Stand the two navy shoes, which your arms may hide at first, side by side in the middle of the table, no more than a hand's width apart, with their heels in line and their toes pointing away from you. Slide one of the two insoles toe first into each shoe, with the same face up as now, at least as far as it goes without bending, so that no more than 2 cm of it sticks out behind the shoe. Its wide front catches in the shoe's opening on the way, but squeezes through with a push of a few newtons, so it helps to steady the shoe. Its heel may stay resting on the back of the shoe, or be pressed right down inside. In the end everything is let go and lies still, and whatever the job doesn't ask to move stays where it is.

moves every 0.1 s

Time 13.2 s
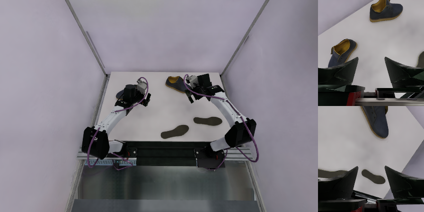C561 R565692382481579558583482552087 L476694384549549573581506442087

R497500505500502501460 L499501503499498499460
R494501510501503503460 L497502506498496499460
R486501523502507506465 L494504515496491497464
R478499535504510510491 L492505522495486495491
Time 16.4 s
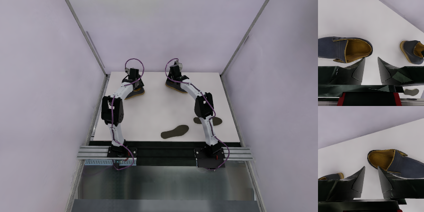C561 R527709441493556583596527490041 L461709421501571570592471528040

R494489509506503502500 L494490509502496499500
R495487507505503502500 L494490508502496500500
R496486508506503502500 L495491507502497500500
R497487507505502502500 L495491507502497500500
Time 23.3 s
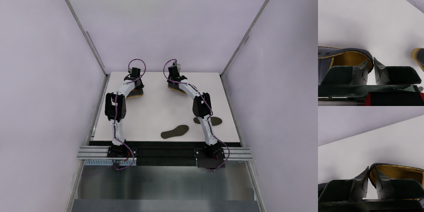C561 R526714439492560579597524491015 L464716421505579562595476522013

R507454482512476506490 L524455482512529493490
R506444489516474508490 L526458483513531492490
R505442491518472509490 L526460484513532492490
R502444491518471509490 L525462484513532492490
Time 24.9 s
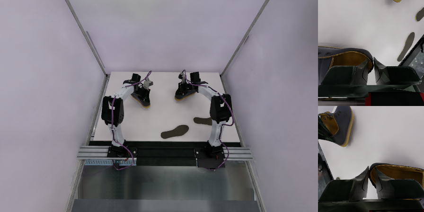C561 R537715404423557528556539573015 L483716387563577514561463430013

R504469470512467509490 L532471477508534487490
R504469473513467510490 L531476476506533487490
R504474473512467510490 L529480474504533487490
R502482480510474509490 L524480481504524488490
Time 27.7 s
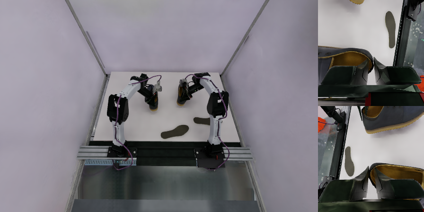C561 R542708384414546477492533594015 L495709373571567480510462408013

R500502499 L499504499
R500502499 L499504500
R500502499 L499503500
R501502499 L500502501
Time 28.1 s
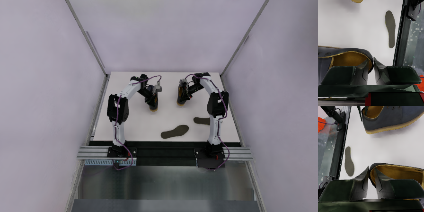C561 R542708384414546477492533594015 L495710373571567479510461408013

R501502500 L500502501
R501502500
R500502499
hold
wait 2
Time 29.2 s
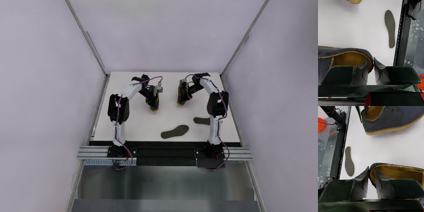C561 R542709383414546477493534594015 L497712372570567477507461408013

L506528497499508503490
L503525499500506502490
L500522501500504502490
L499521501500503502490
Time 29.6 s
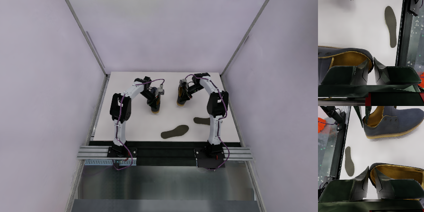C561 R542709384414546477493534594015 L498716371569567474503461408013

L499522501500503502490
L499524500499503502490
L499524500499503502490
L499521500499502502490
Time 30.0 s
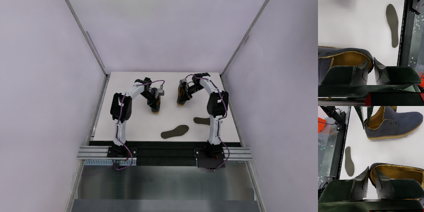C561 R542709384414546477493534594015 L498719371569567473503461408013

L499517499499502502490
L499514499499502502490
L499512500499502502490
L499512499499502502490
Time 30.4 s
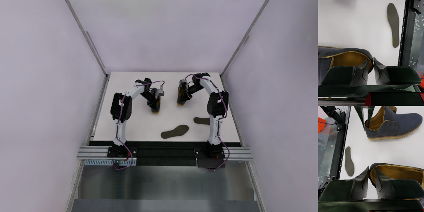C561 R542709384414546477493534594015 L498720371569568473503461408013

L499512499499502502490
L499511499
L499507499
L499504500
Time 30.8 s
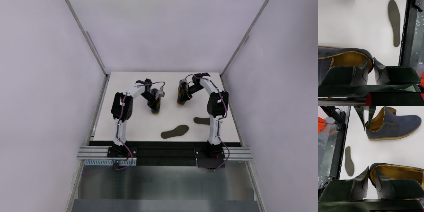C561 R542709384414546477493534594015 L498722371567568472502460408013

L499503500
hold
hold
hold
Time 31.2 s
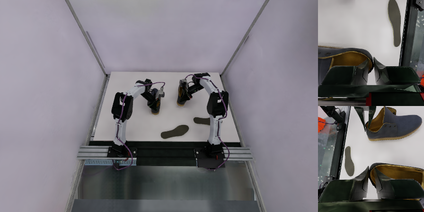C561 R542709384414546477493534594015 L498723371567568471501460408013

hold
hold
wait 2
L500497500500500500527
L500495500500500500527
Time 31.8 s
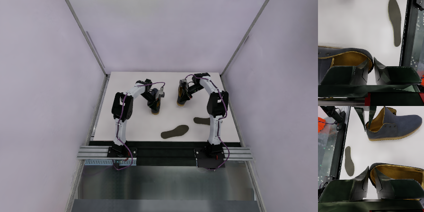C561 R542709384414546477493534594015 L498723371567568472501461408025

L499491500502500500525
L498487499503499501500
R496501498501499500490 L498473497508499501500
R492502495500497499490 L497458496514499500500
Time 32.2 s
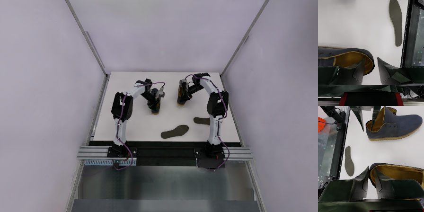C561 R542710383414546477493534594015 L498722372567569474500464407039

R492502495 L497456495513499500500
R480503489501494498490 L501460485513497499500
R470507482501491497490 L505474475511495500500
R471507482501491497490 L504488472507494501500
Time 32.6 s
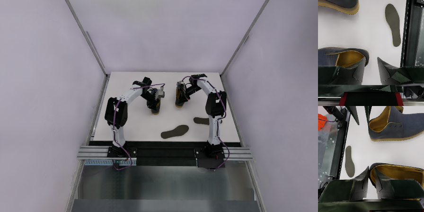C561 R537712380417547471488536593015 L499712367568571483499478402039

R469506481501490497490 L509494470506492500500
R470504483502491497490 L512498473507490498500
R470506483502491496490 L512505468506489498500
R473510484502492496490 L515505466506488497500
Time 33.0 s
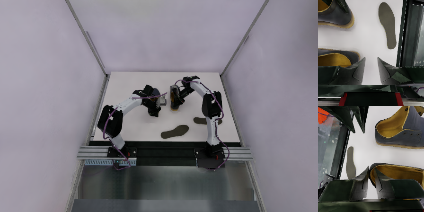C561 R527715373422550463479536591015 L502715354569572489502483401039

R476512486502493497490 L518503470508488496500
R481514489501494498490 L518503472508487496500
R489517496501497498490 L518503472508486495500
R494520500 L518503473508485495500
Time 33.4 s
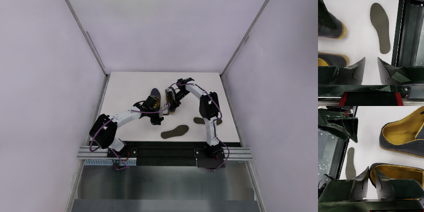C561 R522717369425552458474535590015 L506719340570571497506490401039

R497524501 L517503476507485495500
R498522501 L514499488506486495500
R497516501 L513497494505486494500
R497512502 L511497496505487495500
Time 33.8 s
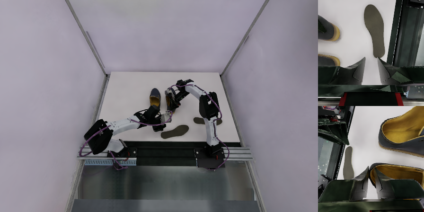C561 R522720370425552459475534590015 L510722332571570505512495401039

R497511501 L509498493504488495500
R498511500 L509497492504490495500
R498511499 L507496496503490495500
R498511499 L506495499503491496500
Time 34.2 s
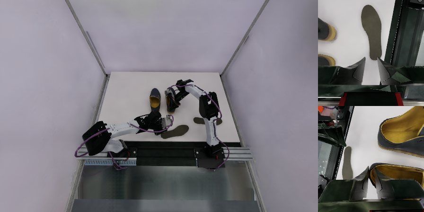C561 R521721370425552459475534591015 L511723328572569509515498401039

R499509499 L506494500502491496500
R499506499 L506494499502492496500
L505495498502492496500
L505496498502493496500
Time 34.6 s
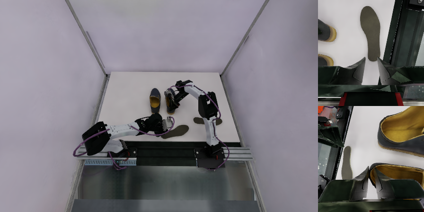C561 R521723370426553458475535590015 L513724325572568512517500401039

L504495501501493496500
L503493504501493496500
L502493505501493496500
L502493504501494497500
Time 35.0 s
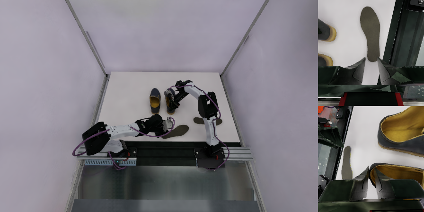C561 R521723370426553458475535590015 L513724325572568514519500402039

L502493503500495497500
L502493503500495497500
L502494504500496497500
L501496503500497498500
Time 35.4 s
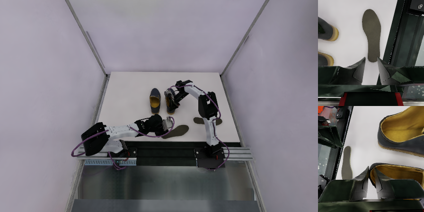C561 R521723370426553458475535590015 L514723326573566517522500402039

L500499501
hold
hold
hold
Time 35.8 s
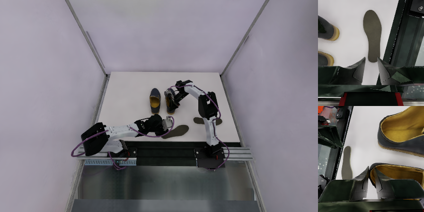C561 R521723370426553458475535590015 L514723326573566518523500403039

hold
R500498500500500500526 L500504499500501500537
R500496500500500500526 L501507497500500500537
R502492500502500500524 L502517494500500500527
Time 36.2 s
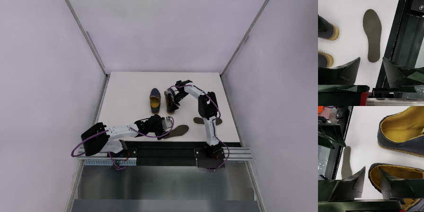C561 R521723370426553458474535590039 L513723326573566518523500403075

R504487501505500500500 L504525491
R508474503510500500500 L504532493
R513460505514501500500 L504536497500498500500
R514454506516501500500 L505527501
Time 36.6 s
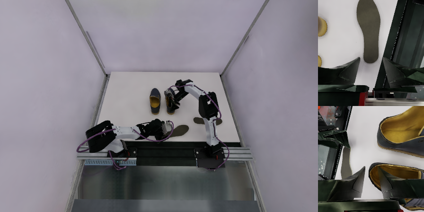C561 R521720371426555461474531592040 L512734322572568517523499403076

R524450508517505503500 L507514503501498498500
R533455510515509504500 L509502504502499497500
R535468510511510504500 L507499503
R540475515510513505500 L504502502
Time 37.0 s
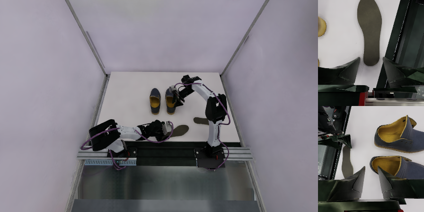C561 R529709374422556473480518596040 L514735323573565519524500403076

R540480515509515507500 L502504500
R536483512507514508500 L501504500
R537478514508516510500 L501504500
R536473517509517513500
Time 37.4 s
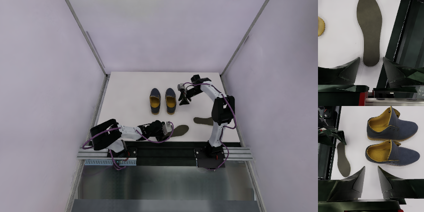C561 R541709379417555488494512599040 L514736323573566519525500403076

R532474512507515512500
R534472514508516513500
R535472515508516514500
R531475511507514513500
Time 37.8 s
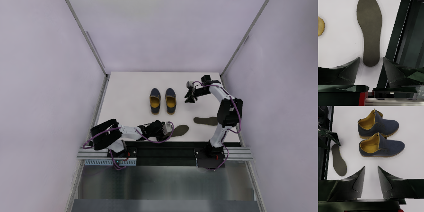C561 R552706384412548505509507599040 L514736323573566519525500403076

R534474513507515513500
R534473513508516513500
R531474510507515513500
R534472512508516513500
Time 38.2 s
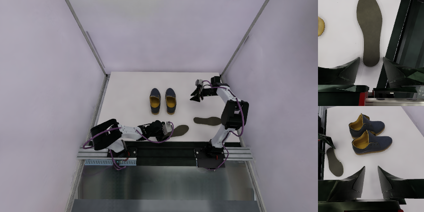C561 R563704389411540521525505597040 L514736323573566519525500403076

R534471513509515513500
R532473513509514512500
R528474510508512511500
R523475508508510510500
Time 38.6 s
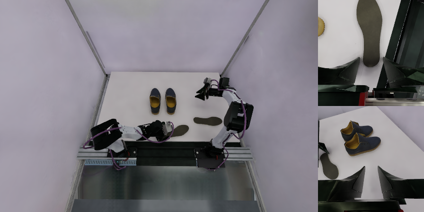C561 R573701394412531537540504592040 L514736323573566519525500403076

R518475506507508509500
R515477503507506507500
R513477502506505506500
R511479500506504505500
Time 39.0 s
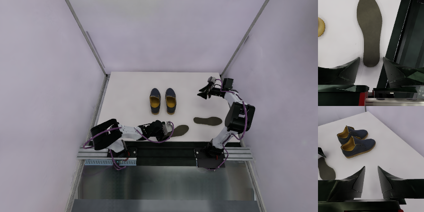C561 R578699397414526544546503589040 L515736323573566519525500403076

R508481497505503504500
R507482497505503504500
R508482497505503504500
R510482497505503504500
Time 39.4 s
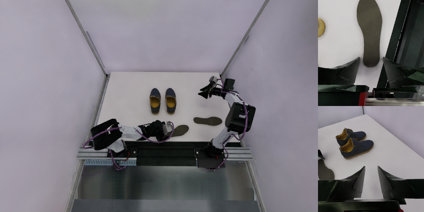C561 R580698398415523546549504587040 L515736323573566519525500403076

R510482497505503503500
R507483496505502502500
R503485494504501502500
R501485493504500502500
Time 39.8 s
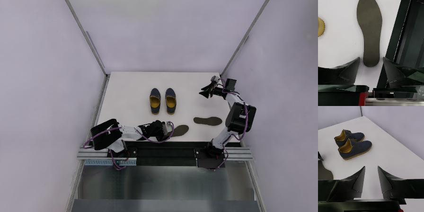C561 R581698399415522549550503586040 L514736323573566519525500403076

R501486492503500502500
R501485492504500501500
R502487494503500501500
R502491497
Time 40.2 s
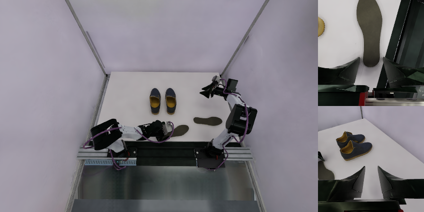C561 R582694397415519549550501586040 L514736323573566519525500403076

R501498499
R500503500
R500504500
R500504500
R500504500
R500504500
R500503500
R500503500
R500503501
R500503501
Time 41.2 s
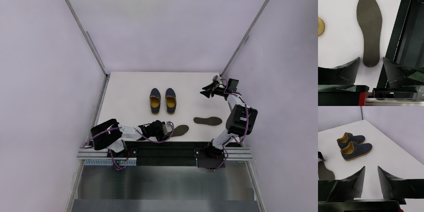C561 R582693397415519549550501586040 L514736323573566519525500403076

R500503501 L500499500500500499460
R500503500 L500499500500500499460
R500503500 L500499500500500500460
R500503500 L500500500500500500460
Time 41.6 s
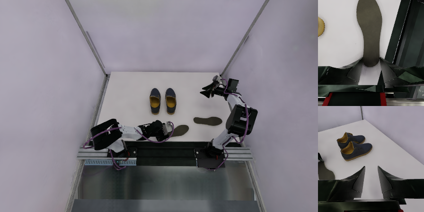C561 R582693397415519549550501586040 L514736323573566519525500403054

R500503500 L500499500500500500460
R500503500 L500499500500500499460
hold
hold
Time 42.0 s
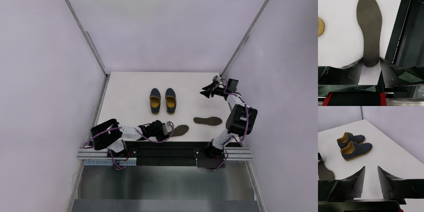C561 R582694397415519549550501586040 L514736323573566519525500403054

L500493500
L500487500
L499470500
L499456501499499501490
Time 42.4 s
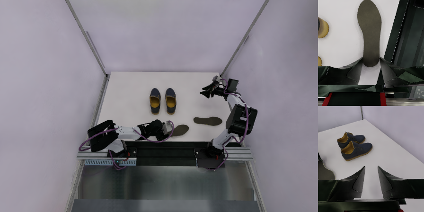C561 R582694397415519549550502586040 L515731323574565519525501403054

L492448504498493503490
L483450506496487506490
L470463508493480511490
L462472509490475515490
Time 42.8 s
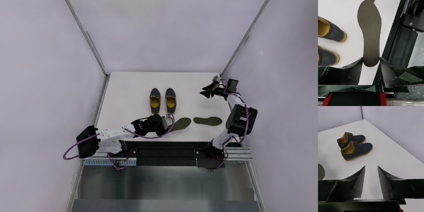C561 R582694397415519549550502586040 L514710326574562526533500406054

L460476511489473516490
L459474513490471515490
L458472514491470514490
L458471514491469514490
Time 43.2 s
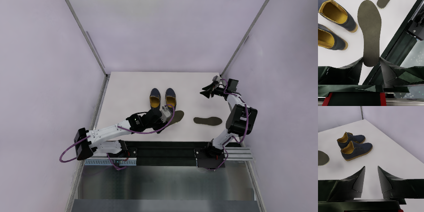C561 R582694397415519549550502586040 L507697330560570538555498416054

L461475512491469513490
L463481512490469513490
L467495509489469513490
L470505508488469513490
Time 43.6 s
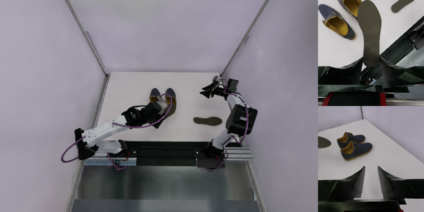C561 R582694397415519549550502586040 L500687333545576546575496434054

L474509506488469512490
L477508506489469510490
L479506507490469508490
L479505507491469508490
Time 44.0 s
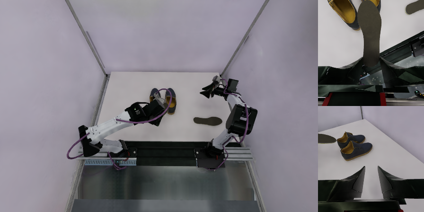C561 R582694397415519549550502586040 L496687334529583547589495455054

L482505506493476507490
L483505506494478507490
L483506505494478508490
L485505505494480508490
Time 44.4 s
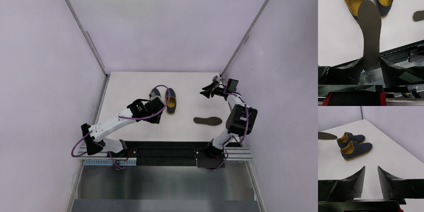C561 R582694397415519549550502586040 L493686335518587546596494473054

L486505505495483507490
L487506504497488507490
L488506503498491506490
L490505504500494506490
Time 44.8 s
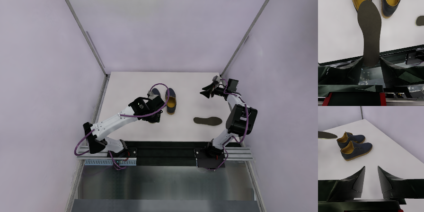C561 R582694397415519549550502586040 L492686335513589544598494482054

L492506504500495506490
L492506505500496506490
L493505504500497505490
L495503503500498503490
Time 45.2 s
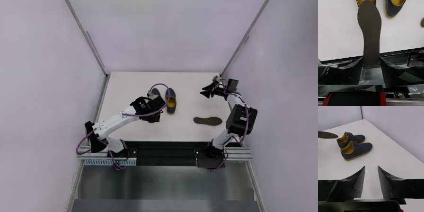C561 R582694397415519549550502586040 L490688336508589544599498485054

L497500501
hold
hold
hold
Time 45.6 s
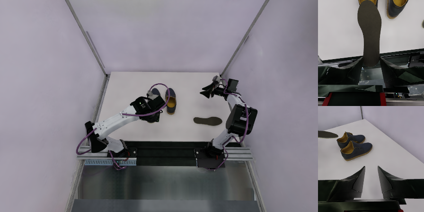C561 R582694397415519549550502586040 L490688336507589545599500486054

hold
L501503504
L502505509
L503513521499499500490
L506521531498499500490
L508520527
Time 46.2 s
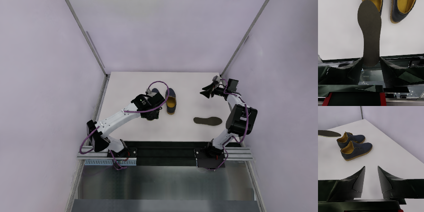C561 R582694397415519549550502586040 L488691342502590544600502492054

L510523528498503498490
L511523528498505497490
L510524528497504497490
L509530532498504498490
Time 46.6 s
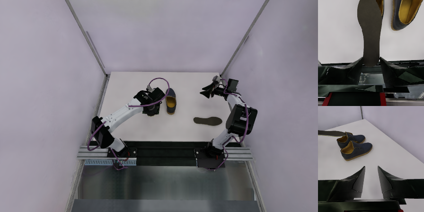C561 R582694397415519549550502586040 L489695351502590543600501493054

L509531535499505498490
L507528534501505498490
L506531537503504498490
L506533537505504499490
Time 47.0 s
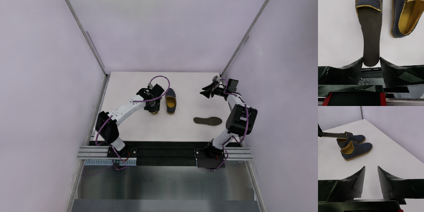C561 R582694397415519549550502586040 L490701360504590543600499492055

L505530530504504499490
L505528530506504499490
L505523529508504499490
L505521528508504499490
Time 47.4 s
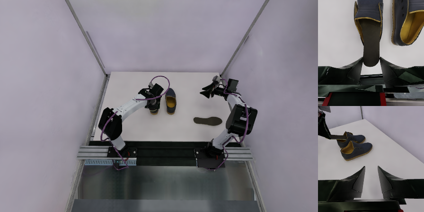C561 R582694397415519549550502586040 L491709369505589546600500490055

L504517522507504499490
L503515519506504499490
L502513517506503499490
L502512518506503499490
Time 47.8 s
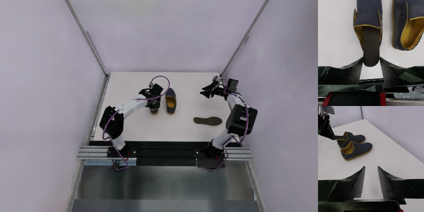C561 R582694397415519549550502586040 L491711373506587549599500489055

L502512518506503499490
L502512518506503499490
L502511518506502499490
L502511518506502499490
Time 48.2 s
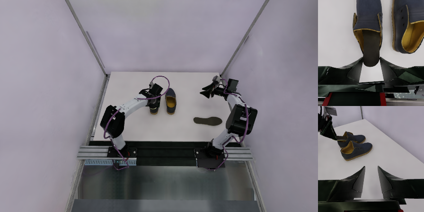C561 R582694397415519549550502586040 L491713376506586551599500487055

L502510517506502499490
L501508514505502499490
L501507512505501499490
L502506510505501498490
